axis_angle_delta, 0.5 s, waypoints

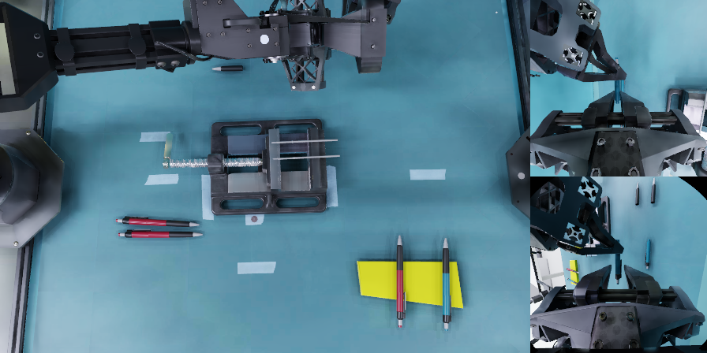R 219 -108 124, -47 34 -81, 86 0 -51, 26. L 214 -66 122, 46 -36 -81, -87 -1 -49, 8. Camera -156 1 782, 22 3 -98, -1 -100 -4

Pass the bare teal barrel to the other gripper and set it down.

right position: 1.1 -3.1 2.1; rotation: 0.08 -0.92 -0.38 0.1; gripper: 2.8
left position: 0.0 0.1 -0.4; rotation: 0.03 1.00 0.08 1.4; gripper: 0.0
